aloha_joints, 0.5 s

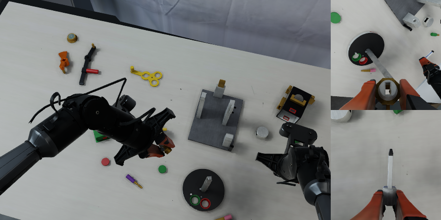R joints 7 102 -59 -8 42 18, 348 -280 79, 21 -10 -97, -14 -99 7, 12. L joints -19 92 -72 -38 56 -52, 290 28 210, 12 -60 -79, 64 -56 52, 25. Camera 68 -32 895, 41 10 -91, 25 -97 0
[-0.336, 1.613, -1.254, -0.668, 0.976, -0.902, 0.25, 0.117, 1.778, -1.024, -0.131, 0.731, 0.309, 0.12]

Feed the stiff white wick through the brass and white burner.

[-0.336, 1.613, -1.254, -0.668, 0.976, -0.903, 0.00, 0.423, 1.624, -1.061, -0.328, 0.807, 0.388, 0.00]
